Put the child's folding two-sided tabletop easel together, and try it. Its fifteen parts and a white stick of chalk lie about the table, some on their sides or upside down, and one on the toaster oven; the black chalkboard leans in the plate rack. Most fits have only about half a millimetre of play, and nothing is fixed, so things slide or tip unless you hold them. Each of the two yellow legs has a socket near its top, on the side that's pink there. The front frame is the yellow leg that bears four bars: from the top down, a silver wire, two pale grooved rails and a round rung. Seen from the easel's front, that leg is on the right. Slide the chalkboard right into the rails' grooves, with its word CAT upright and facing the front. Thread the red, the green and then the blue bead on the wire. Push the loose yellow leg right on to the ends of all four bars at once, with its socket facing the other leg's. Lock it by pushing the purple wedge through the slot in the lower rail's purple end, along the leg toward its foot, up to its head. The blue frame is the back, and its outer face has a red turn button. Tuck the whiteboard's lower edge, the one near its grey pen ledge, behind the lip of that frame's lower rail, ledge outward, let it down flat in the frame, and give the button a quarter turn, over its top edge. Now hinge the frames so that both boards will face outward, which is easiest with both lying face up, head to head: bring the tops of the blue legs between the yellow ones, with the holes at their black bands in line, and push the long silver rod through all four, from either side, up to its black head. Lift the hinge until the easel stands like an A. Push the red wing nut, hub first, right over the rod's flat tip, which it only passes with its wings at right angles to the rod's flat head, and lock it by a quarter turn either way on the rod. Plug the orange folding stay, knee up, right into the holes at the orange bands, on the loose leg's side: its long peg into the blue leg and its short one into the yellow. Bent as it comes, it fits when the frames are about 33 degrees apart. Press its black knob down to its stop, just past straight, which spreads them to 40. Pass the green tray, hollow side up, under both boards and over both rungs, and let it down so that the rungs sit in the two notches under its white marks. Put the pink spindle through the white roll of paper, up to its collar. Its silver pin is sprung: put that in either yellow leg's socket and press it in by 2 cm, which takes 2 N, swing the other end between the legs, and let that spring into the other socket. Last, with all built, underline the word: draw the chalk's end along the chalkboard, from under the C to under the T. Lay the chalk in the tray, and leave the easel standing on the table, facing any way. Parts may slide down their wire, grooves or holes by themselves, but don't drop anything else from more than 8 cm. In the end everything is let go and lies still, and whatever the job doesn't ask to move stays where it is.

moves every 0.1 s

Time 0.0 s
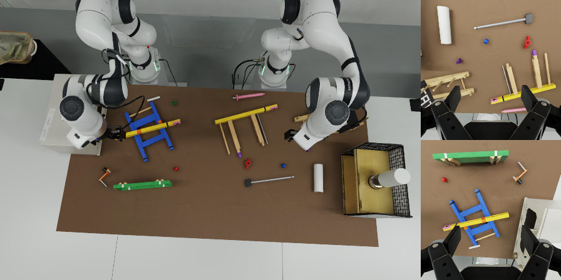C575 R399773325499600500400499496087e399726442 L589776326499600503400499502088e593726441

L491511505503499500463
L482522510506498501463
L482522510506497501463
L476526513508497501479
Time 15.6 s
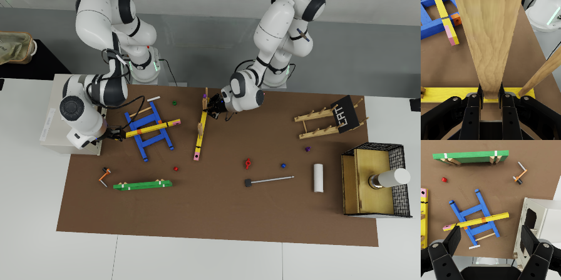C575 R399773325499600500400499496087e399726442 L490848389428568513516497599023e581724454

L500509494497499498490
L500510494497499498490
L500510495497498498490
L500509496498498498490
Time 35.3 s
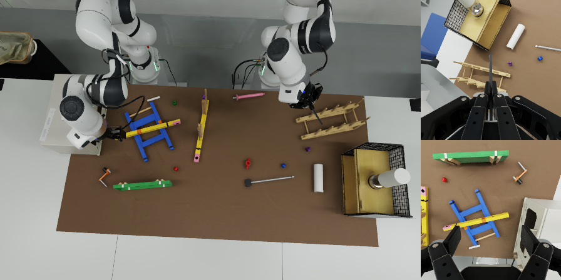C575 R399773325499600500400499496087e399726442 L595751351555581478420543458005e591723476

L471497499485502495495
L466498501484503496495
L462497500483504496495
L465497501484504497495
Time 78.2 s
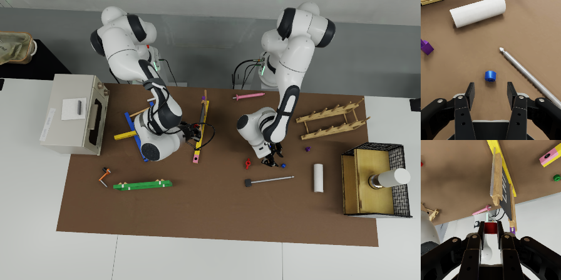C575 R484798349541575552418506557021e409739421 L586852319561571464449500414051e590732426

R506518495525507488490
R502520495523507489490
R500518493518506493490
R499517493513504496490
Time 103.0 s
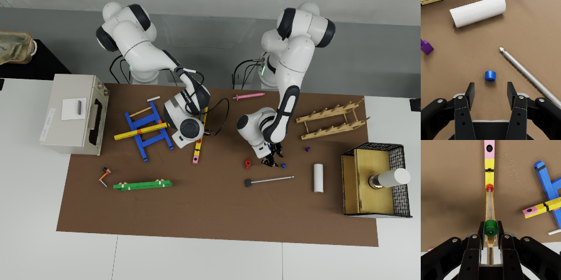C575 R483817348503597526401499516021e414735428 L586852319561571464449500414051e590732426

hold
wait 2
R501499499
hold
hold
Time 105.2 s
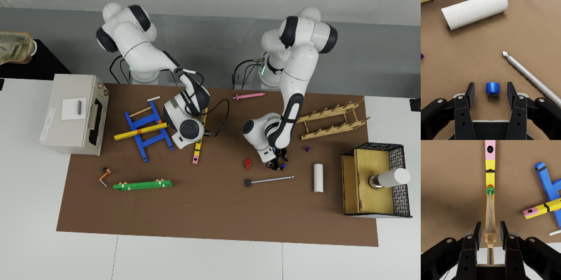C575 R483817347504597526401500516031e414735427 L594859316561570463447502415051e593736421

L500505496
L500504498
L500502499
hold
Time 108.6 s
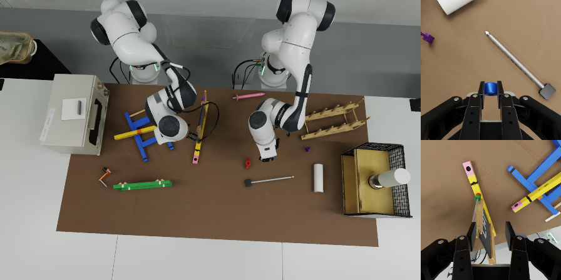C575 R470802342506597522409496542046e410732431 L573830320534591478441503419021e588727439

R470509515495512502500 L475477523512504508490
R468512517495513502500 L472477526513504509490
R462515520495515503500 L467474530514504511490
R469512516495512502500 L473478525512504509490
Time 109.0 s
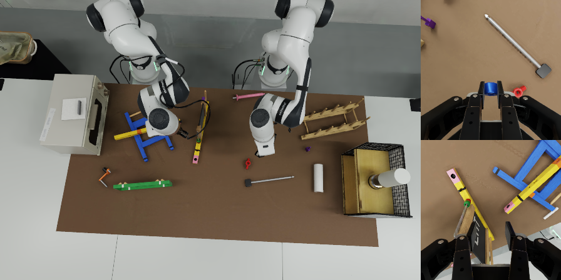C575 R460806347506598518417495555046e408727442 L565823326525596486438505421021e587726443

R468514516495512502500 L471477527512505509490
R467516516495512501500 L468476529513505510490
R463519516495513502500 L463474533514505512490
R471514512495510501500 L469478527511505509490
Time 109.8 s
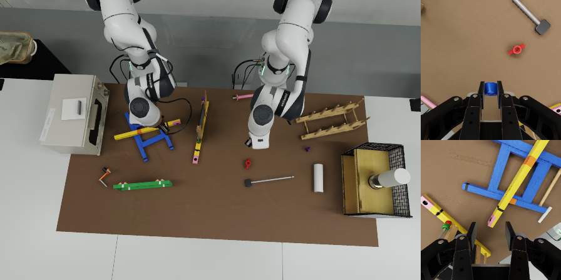C575 R440816356505599513432494573046e405722459 L549811338507600503434507425021e586725447

R473517508496509501500 L464479520512506512490
R472518507495509501500 L461479520513506513490
R468522508495511501500 L455478521515507515490
R475516506496508500500 L463482516512506512490
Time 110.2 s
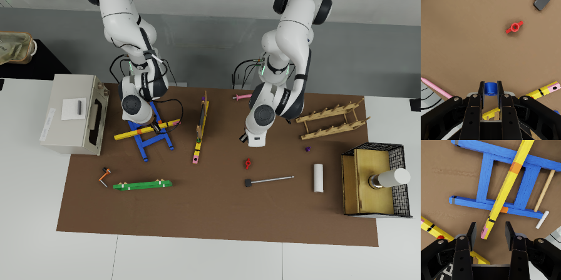C575 R431823359504599510440494580046e405721464 L541806343497599512432507427021e586725446

R475517505496508501500 L462483513513506512490
R473519504495509501500 L459482513514507513490
R469523504495511501500 L453479514515507515490
R476517503496508501500 L461483511513507513490
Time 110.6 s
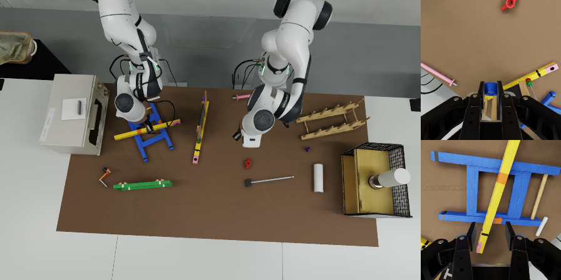C575 R422830361504600508449495586046e404721467 L532802345488597521429507429021e586727441

R475519501495509502500 L460483509513507514490
R474521499495511502500 L457482509514507515490
R471525499494513503500 L453480510515508516490
R474525495495514503500 L447483509516508517490
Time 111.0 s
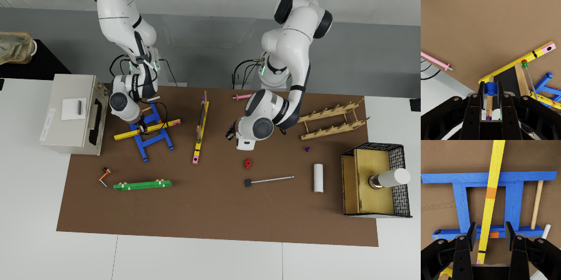C575 R415836363503600505459497591046e404721468 L524799347480593529427506432021e587728435

R479523492495513504500 L443486508516508517490
R484519488495512504500 L442488507516508517490
R490513488496508504500 L442494505516507516490
R495507489498504503500 L442499504515506515490
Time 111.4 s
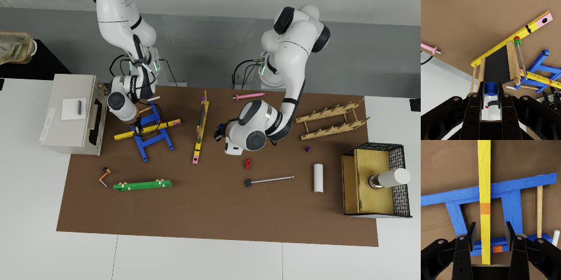C575 R410842363502600502473499596046e404721467 L510798348470586541423503436021e586733425

R498503490 L443502503515506514490
R499501489498499502500 L456499504512505511490
R499500489498498502500 L458502503511504510490
R499500489498498502500 L461503502509504509490
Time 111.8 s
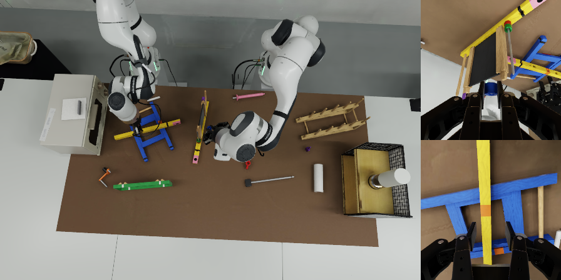C575 R409843362501600501474499597046e404721466 L496803347463578550421502438021e584741414

R500500491 L462504502508504509490
R501500493 L464503502507504508490
R502500495 L469501502506503507490
R502500496 L474501501505502507490
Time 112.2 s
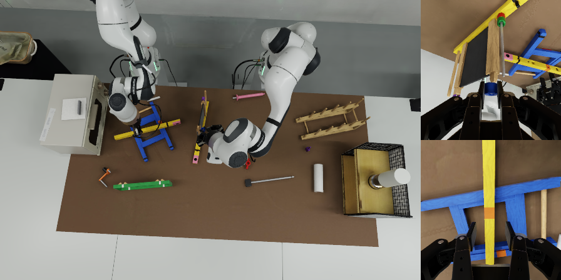C575 R409843360500600500473500596046e403721465 L490807347462575554420502440021e582746409

R502499498 L479500501504501506490
L482500501503501506490
L483499502503501505490
L483498503503502505490
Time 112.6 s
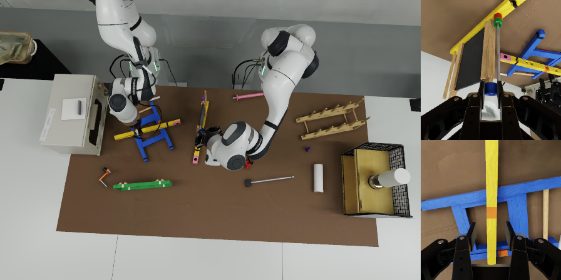C575 R409843360500600500473500596046e403721464 L488810346461574555420503440021e581748407

L483498503503502505490
L484499503502502505490
L485498503502502505490
R499500502 L487496503502502505490
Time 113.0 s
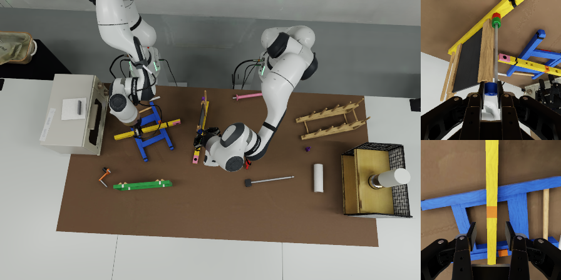C575 R409843360500600500473500596046e403721464 L486812346460573556420503440021e580749406

R499500502 L488493503502502505490
R499500502 L488492503501502505490
R499500502 L488491503501502505490
R499500502 L488491503501502505490
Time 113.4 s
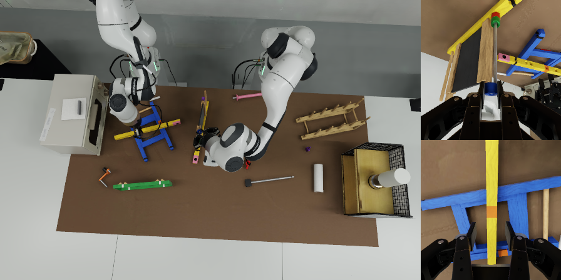C575 R409843360500600500473500596046e403721464 L485812347460572556420502440021e580750405

R499500502 L490492503501502504490
R499500502 L494495502501502503490
L498498501
hold
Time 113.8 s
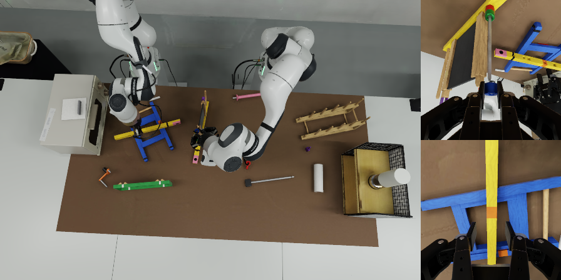C575 R409843360500600500473500596046e403721464 L483811347458571557419500441021e579750405

L502499501
L502499502
L502499502
L502499502
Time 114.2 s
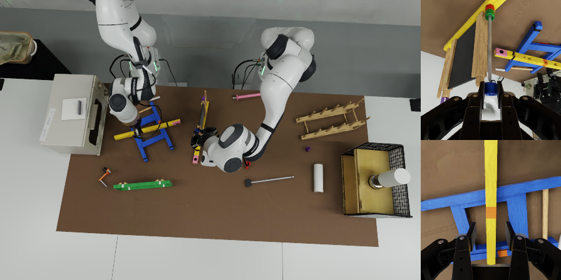C575 R409844360500600500473500596046e403721464 L483811347458570558419500441021e579751405

L501499502
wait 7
L501502500
L502505500
L502506500
L502508500
L502510500
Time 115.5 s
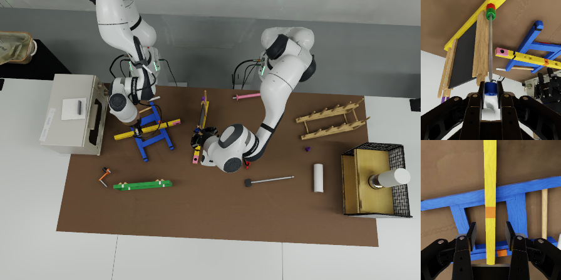C575 R409843360500600500473500596046e403721465 L483811347458570558419500442021e579751405

L501512500
L501513499
L501514498
L501515497
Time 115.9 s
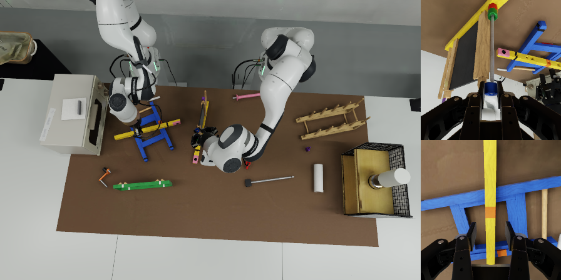C575 R409843360500600500473500596046e403721465 L483812348459570559419501442021e579751404

L501516496
L501518496
L501517496
L501516497
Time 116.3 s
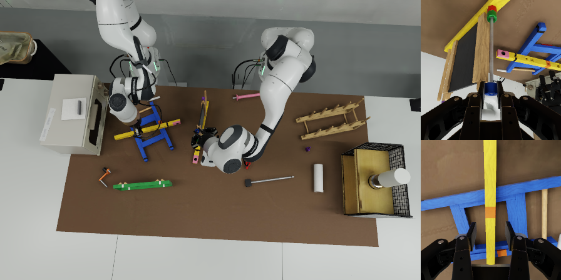C575 R409843360500600500473500596046e403721465 L483814348459570559419501442021e579752404

L501514498
L501512498
L501510498
L501510497
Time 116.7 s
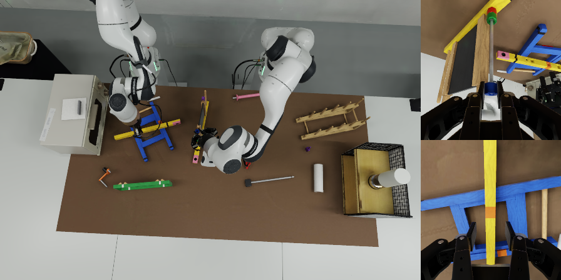C575 R409843360500600500473500596046e403721465 L483815348459569559419501442021e579752404

L501508497
L502506498
L502506498
L502505498
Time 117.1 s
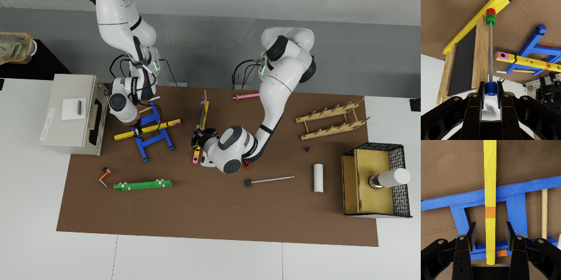C575 R409843360500600500473500596046e403721465 L483816348458569559419500442021e579752404

L502504498
L502504498
L502504498
L502504498
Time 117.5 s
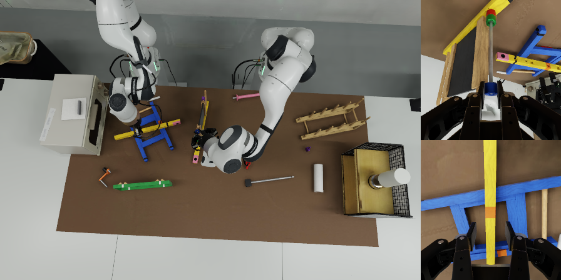C575 R409843360500600500473500596046e403721465 L483816348458570558419500442021e580751404

L501504498
L501504498
L501503498
L501503498
L501503498
L501503498
L501503498
L501503498
L501503498
L501503498
L501503498
L501502498
L501502498
L501502498
L501502498
L501502498499500500514
L501502498499500500510
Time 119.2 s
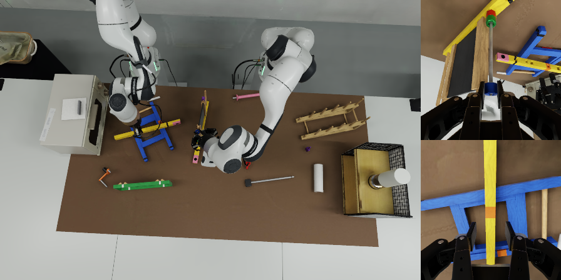C575 R409843360500600500473500596046e403721465 L483817347458570558419500442024e580751404

L501502498499500500510
hold
L500495502
L498492503
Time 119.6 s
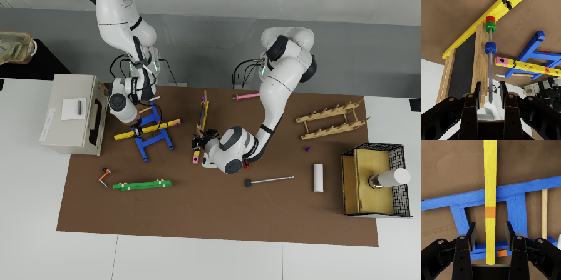C575 R409843360500600500473500596046e403721465 L484819346458571557419500441030e580751404

L498492503
L498492503
L499494502
L500496502
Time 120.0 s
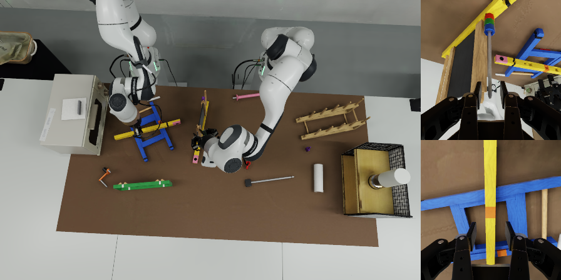C575 R409843360500600500473500596046e403721465 L483817347458571557419499441030e580751405

L501498501
hold
hold
hold
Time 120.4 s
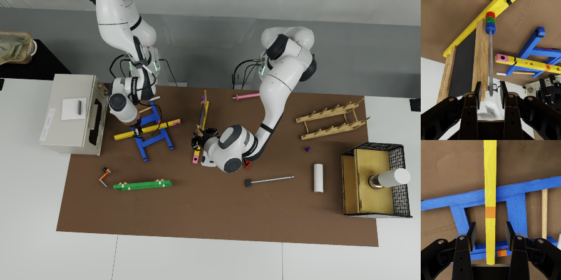C575 R409843360500600500473500596046e403721465 L484817347458571557419499442030e580751405

R499485499501500497495 L502491496
R498470499501500495495 L504482492
R496466498503500490495 L506475489
R495466498503500486500 L507472486
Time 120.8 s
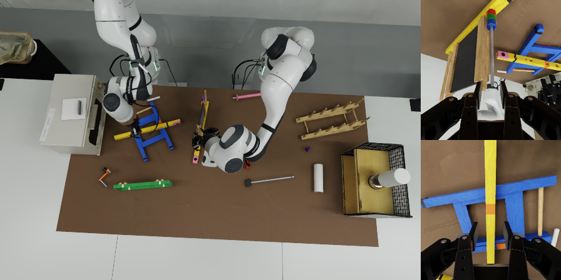C575 R408838360506600502473500596041e403721466 L485811346459571557418499442030e580751405

R495484498504500485500 L507472486
R495500499504500486500 L506476486
R496509499503500489500 L504483488
R498515498503500493500 L501492491
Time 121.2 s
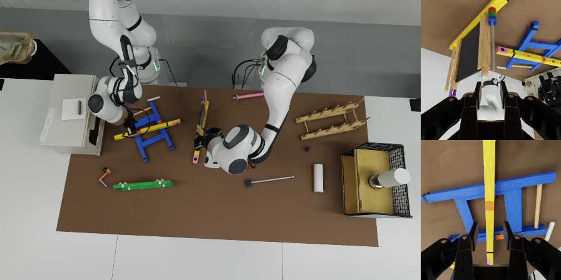C575 R407836360520598505473501596041e401721465 L488803343459571557418499442030e580752404

R499515497502500495500 L498498494
R499514496502500497500 L497502496
R498511495 L496503498
R497510494 L496502498
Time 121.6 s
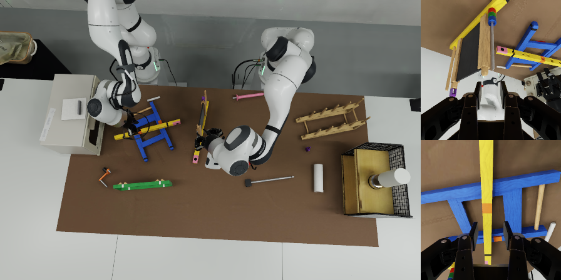C575 R407840361523597508472499596041e400721462 L488803343459571557418499442030e580752403

R497510493499501498500 L496501499
R497510493 L496501499
R496509493 L497501499
R496507494
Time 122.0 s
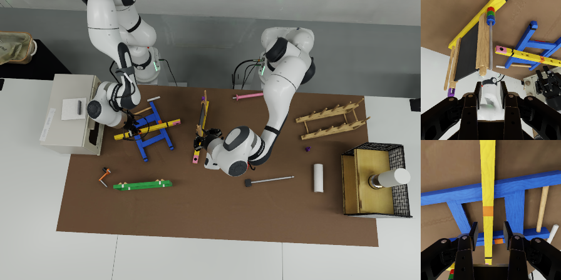C575 R407843361524597508472499596041e400722460 L487803342458570558419500442030e579753403

R496504495
R497502495
R497501495
R497501496
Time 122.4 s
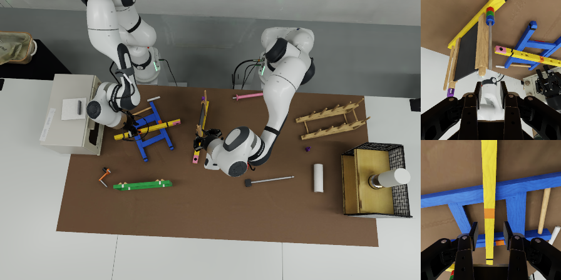C575 R407843360524597507473500596041e399722459 L487803342458570558419500442030e579754402

R498501497
hold
hold
hold
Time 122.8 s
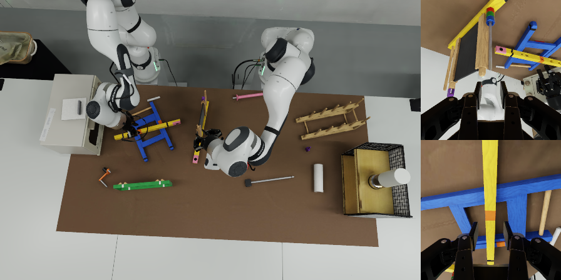C575 R406844359525597507473500596041e399722459 L487803342458570558419500442030e579754402

hold
hold
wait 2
R503509501
R505517502
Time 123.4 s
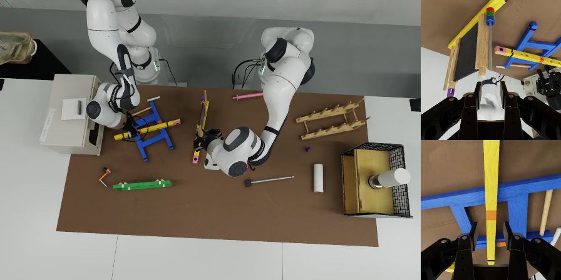C575 R407844359525597506473500596041e399722458 L487803342458570558419500442030e579754402

R506522502
R506523504
R505520505
R504516505
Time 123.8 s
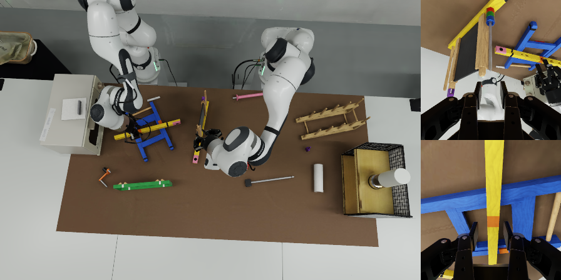C575 R408850359525597507473500596041e399723454 L487803342458570558419500442030e579754402

R504513505
R504512505
R504511505
R504511506
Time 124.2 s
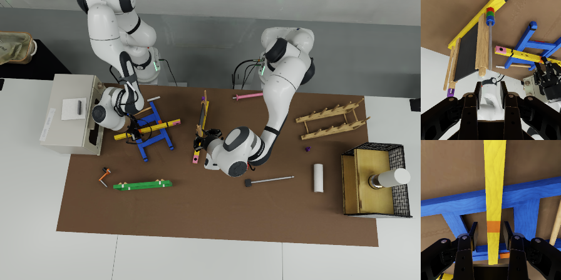C575 R409853359525597507473500596041e399723453 L487803342458570558419500442030e579754402

R504509505
R503506505
R503504505
R503503505
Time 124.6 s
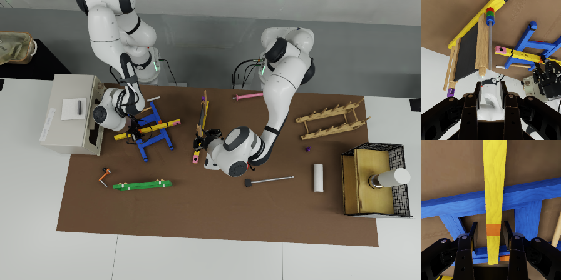C575 R409855359525597507474500596041e399723452 L487803342458570557419500442030e579753403

R503502505
R503502505
R502501504
R501500503500499500460
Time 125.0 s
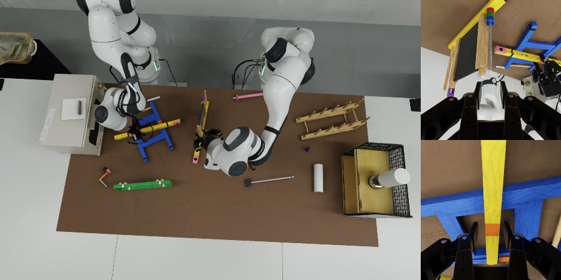C575 R410856360525597507473500596040e399723452 L487803342458570557419500442030e579753403

R500499502500499500460
R498498502500500500460
R498498501500500500476
R499498501500500500481
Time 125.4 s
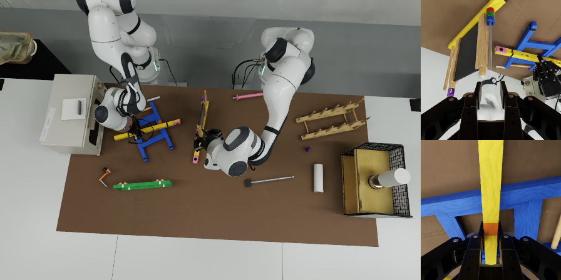C575 R410856360525597507473500596019e399723452 L487803342458570557419500442030e579753403

R499498501500500500481
R500498501500500500481
R500498501
hold
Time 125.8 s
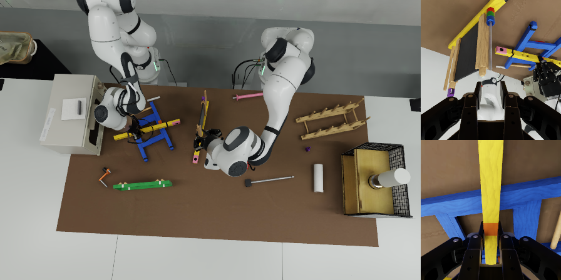C575 R409855360525597507473500596019e399723452 L487803342458570558419500442030e579753403

hold
hold
hold
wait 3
R500487500 L497484499497500500512
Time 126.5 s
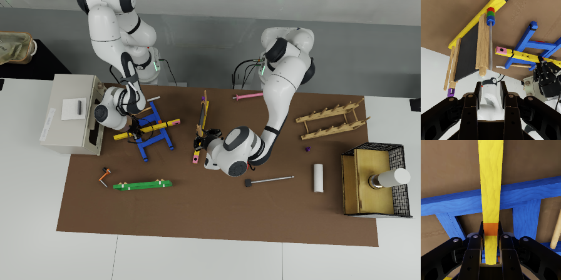C575 R409855360525597507473500596019e399723453 L487803342459571557419500442030e579753403

R500475500 L494469498494500501512
R501463495501501499490 L490449496490500501512
R502455490501503499490 L487435494487500502500
R505458477502507497490 L486438493486499502500
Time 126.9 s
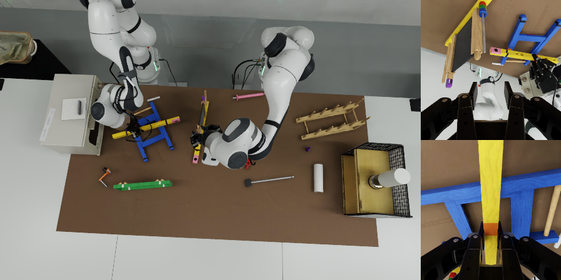C575 R410846359526596507472501596019e400722457 L484789342457575551418492443043e578750406

R508465467503510496490 L487448492486499501500
R510472459504512495490 L489459491486499500500
R507484466505510496490 L492476490490499500500
R510488463506511495490 L491486488489498500500
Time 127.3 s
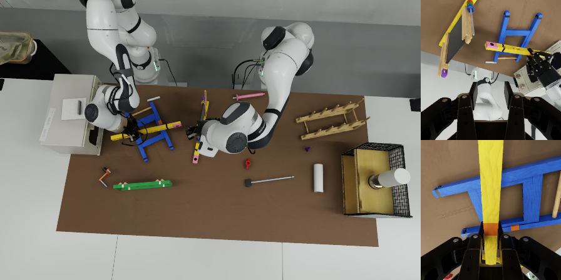C575 R413836352530595505479501598019e399722457 L481776342456580542418484445043e576746410

R512488460507513494490 L489493486487498501500
R515485454508515493490 L487495484485498502500
R511489462507512495490 L491498488487499501500
R515489462507513494490 L491501490485499500500
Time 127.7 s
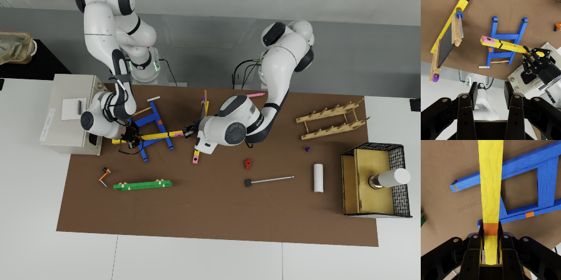C575 R417831342537593505491498600019e398724449 L478773340454583532419475447043e575743413

R520488461509516492490 L490504489482499501500
R520488463509515492490 L490506490483499501500
R525488463510517491490 L490506491480499501500
R529488464512520490490 L489507490477499501500
